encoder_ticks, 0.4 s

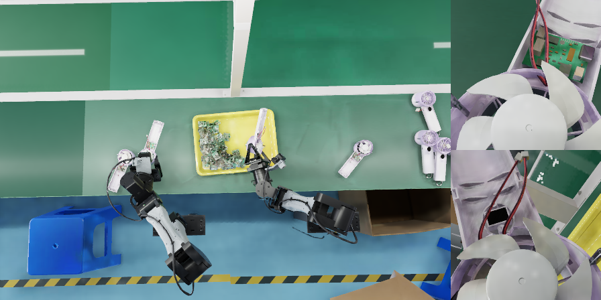R joints 66 106 38 57 55 73, 289 10 132, 97 20 -11, -1 -44 -90, 63. L joints 39 54 22 -10 28 23, 257 417 96, 80 5 -60, 6 -100 0, 63. Camera 99 128 1475, 14 -1 -99, -2 -100 0
2802,3256,2482,2698,2669,2880,63,2492,2660,2295,1929,2364,2309,63

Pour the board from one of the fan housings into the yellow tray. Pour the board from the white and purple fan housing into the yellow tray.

2743,3087,2395,2462,2606,2831,50,2492,2660,2295,1929,2364,2309,50
